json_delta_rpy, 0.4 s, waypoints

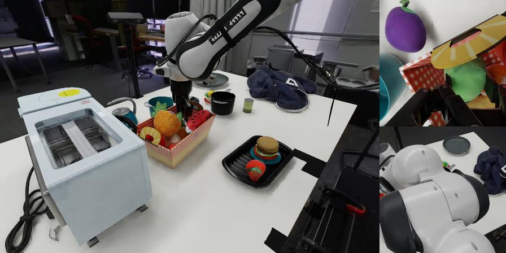R 710 -9 84, 12 -12 -99, -92 36 -15, 46. Camera 246 444 444, 58 -62 -53, -73 -68 0

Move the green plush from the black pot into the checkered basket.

{"arm": {"position": {"x": 9.3, "y": 0.6, "z": -10.2}, "rotation": {"roll": -1.1, "pitch": -0.4, "yaw": -1.5}, "grip": 0.08}}
